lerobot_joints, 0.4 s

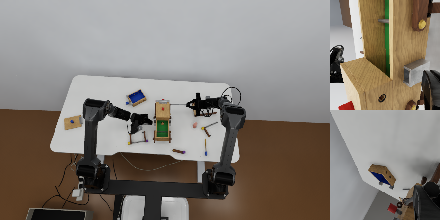R joints -6 139 -84 75 54 11, 466 -177 125, 29 72 -63, -89 -4 -46, 15. L joints -7 139 -65 -83 57 -111, 339 60 98, 4 -82 -57, 0 57 -82, 0. Camera -146 -27 1200, 47 0 -89, 5 -100 2
{"right_j1.pos": -5.6, "right_j2.pos": 138.6, "right_j3.pos": -83.8, "right_j4.pos": 75.0, "right_j5.pos": 54.3, "right_j6.pos": 10.8, "right_grip.pos": 15, "left_j1.pos": -6.7, "left_j2.pos": 139.3, "left_j3.pos": -65.0, "left_j4.pos": -83.5, "left_j5.pos": 56.6, "left_j6.pos": -110.8, "left_grip.pos": 0}

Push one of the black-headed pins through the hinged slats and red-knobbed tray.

{"right_j1.pos": -6.0, "right_j2.pos": 132.7, "right_j3.pos": -78.9, "right_j4.pos": 71.2, "right_j5.pos": 55.4, "right_j6.pos": 16.5, "right_grip.pos": 0, "left_j1.pos": -6.7, "left_j2.pos": 139.3, "left_j3.pos": -65.0, "left_j4.pos": -83.5, "left_j5.pos": 56.6, "left_j6.pos": -110.8, "left_grip.pos": 0}
